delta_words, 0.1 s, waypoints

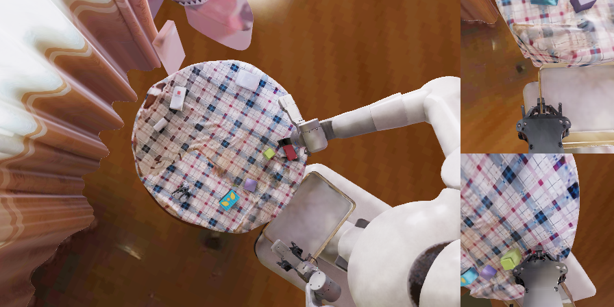R 184 1405 199, -19 98 10, 91 13 39, 0. L 180 1446 -189, -36 89 28, 61 0 79, 3. Camera 1423, -1 99 11, 100 1 0

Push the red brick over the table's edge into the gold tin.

R right 2 near 4 cw 1 L right 0 tipaway 1 ccw 1 close 3
